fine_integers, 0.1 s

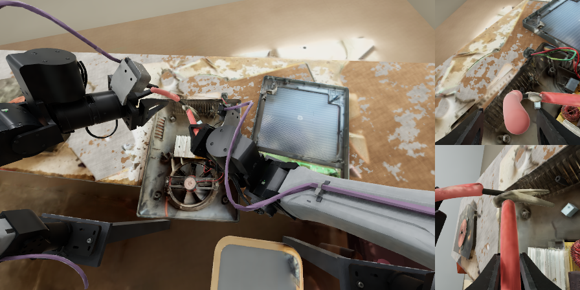R 290 79 117, 61 70 -37, 11 -53 -84, 14. L 342 168 174, 64 -59 -50, -73 -67 -14, 42. Camera 103 -27 513, 36 11 -93, 12 -99 -7
28975,7860,11681,-20090,2713,-7513,1389,34202,16846,17381,22464,-10986,13797,4177

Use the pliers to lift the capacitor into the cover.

28749,7776,10170,-20201,3021,-7633,0,34830,15844,16977,22103,-11223,13811,3590
